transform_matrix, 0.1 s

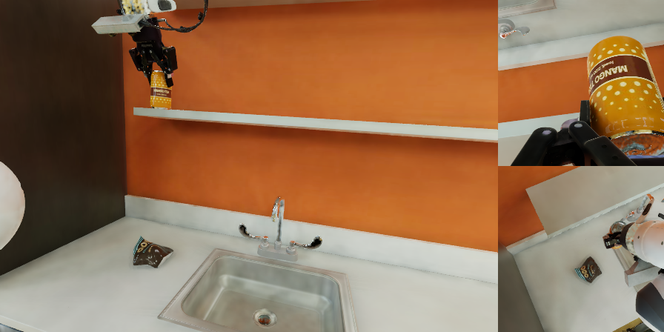R 569 83 582, 45 -2 -89, 11 99 3, 58. Camera -82 -369 493, 95 26 -18, 27 -96 6
matrix: -0.887 0.110 0.448 0.569 0.113 0.993 -0.020 0.083 -0.447 0.033 -0.894 0.582; gripper: 0.058

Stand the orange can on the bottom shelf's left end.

matrix: -0.900 0.039 0.434 0.650 0.035 0.999 -0.018 0.094 -0.434 -0.001 -0.901 0.617; gripper: 0.030
